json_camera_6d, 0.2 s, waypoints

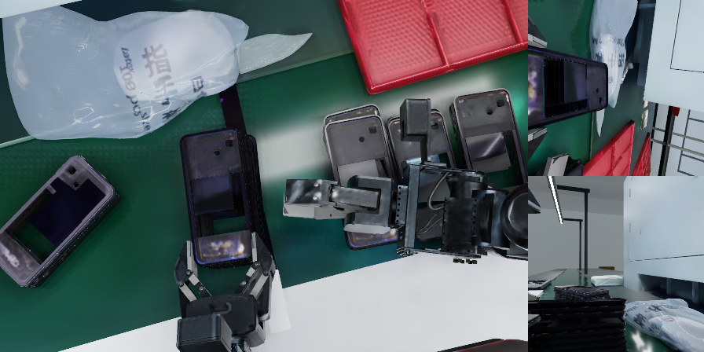R 21 25 918, -100 -9 1, 0 17 98, 89. L -48 82 967, -6 -88 48, 98 -14 -14, 73. Camera 1039, 0 -17 -98
{"right": {"position": [0.021, 0.025, 0.918], "rotation": [0.089, -0.981, 0.174, -0.001, 0.175, 0.985], "gripper": 0.089}, "left": {"position": [-0.048, 0.082, 0.967], "rotation": [-0.189, -0.460, -0.868, 0.980, -0.140, -0.139], "gripper": 0.073}}

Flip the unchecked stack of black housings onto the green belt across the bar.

{"right": {"position": [0.020, 0.025, 0.918], "rotation": [0.089, -0.981, 0.174, 0.000, 0.175, 0.985], "gripper": 0.090}, "left": {"position": [-0.043, 0.083, 0.967], "rotation": [-0.192, -0.458, -0.868, 0.979, -0.147, -0.139], "gripper": 0.062}}
